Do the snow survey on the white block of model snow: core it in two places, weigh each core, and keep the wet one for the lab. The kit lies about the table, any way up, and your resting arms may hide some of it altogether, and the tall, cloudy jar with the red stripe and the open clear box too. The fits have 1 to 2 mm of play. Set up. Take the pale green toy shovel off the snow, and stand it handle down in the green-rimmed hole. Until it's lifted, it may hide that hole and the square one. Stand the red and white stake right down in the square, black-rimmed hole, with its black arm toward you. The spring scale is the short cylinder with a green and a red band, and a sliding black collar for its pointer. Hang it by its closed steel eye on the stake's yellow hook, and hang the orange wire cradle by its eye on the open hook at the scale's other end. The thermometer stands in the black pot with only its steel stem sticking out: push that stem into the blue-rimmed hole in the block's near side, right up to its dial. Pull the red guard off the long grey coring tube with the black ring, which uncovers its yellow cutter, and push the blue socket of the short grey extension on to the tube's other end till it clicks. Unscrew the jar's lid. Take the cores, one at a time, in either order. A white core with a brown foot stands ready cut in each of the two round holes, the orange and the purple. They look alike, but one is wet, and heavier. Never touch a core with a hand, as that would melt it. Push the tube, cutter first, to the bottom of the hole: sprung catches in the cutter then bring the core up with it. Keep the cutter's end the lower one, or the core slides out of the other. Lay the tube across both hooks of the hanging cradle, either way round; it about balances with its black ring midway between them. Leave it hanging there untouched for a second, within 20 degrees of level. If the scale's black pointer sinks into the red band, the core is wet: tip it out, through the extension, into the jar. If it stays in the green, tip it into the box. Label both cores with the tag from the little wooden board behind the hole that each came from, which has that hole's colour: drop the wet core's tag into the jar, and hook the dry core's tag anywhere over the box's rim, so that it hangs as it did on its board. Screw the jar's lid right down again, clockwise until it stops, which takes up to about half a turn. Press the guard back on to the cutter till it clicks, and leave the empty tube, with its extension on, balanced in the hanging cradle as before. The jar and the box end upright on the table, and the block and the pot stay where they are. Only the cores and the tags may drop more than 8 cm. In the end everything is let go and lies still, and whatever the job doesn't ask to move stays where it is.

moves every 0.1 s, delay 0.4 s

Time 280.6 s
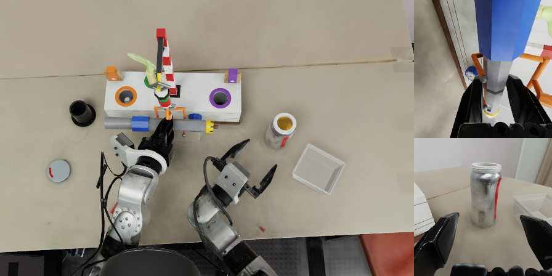C573 R528712310570506571572500430073e527703242 L481704324529541586503409542026e451705245

L501492493
L500493494
L501493492
L500494492
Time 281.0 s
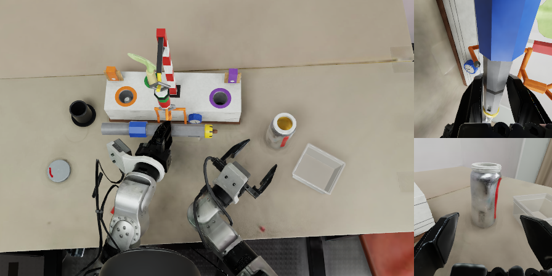C573 R528712310570506571572500430073e527703242 L481701320530541586501410543026e452706243

L501493492
L501493492
L501494492
L501495495
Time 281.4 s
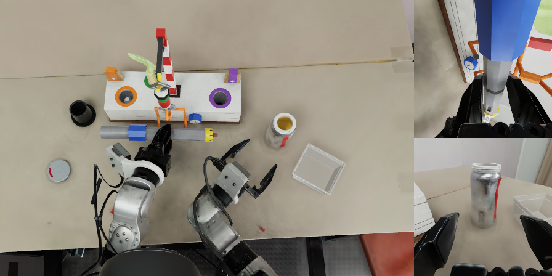C573 R528712310570506571572500430073e527703242 L481699318529541586502409542026e452706242

L501496497
L501497499
L501498499
hold
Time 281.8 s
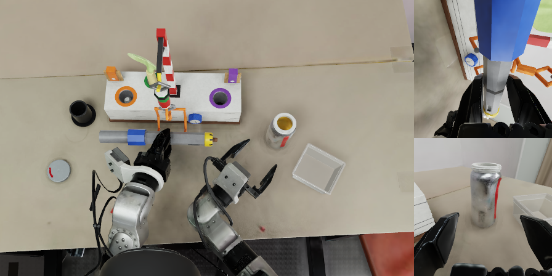C573 R528712310570506572572500430073e527703242 L481698315529541587502409542026e452706240

L501498500
L501498500
L501498500
L501498500
L501498500
L501498500
L501498500
L501498500
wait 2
R506499508499500503500 L493492497
R511498517497500505500 L486485494
R517500522497500505500 L488487494
